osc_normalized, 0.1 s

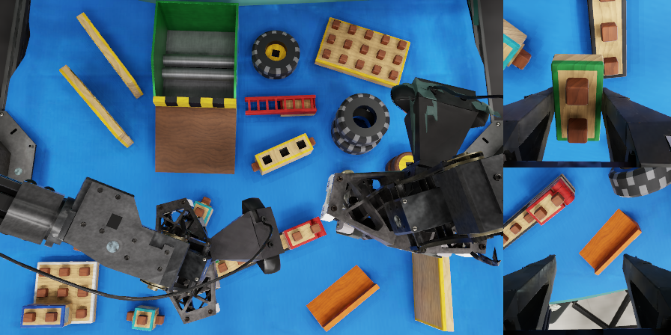R -97 -144 219, -1 0 -100, -24 -97 1, 45. L -142 81 83, -1 -4 -100, -96 -29 2, 30. Camera -134 11 681, 21 -2 -98, 1 -100 2

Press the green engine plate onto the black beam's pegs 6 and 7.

[0.000, 0.000, 0.000, 0.000, 0.000, 0.000, -0.51, -0.020, -0.021, -0.050, -0.001, -0.003, 0.018, 0.41]
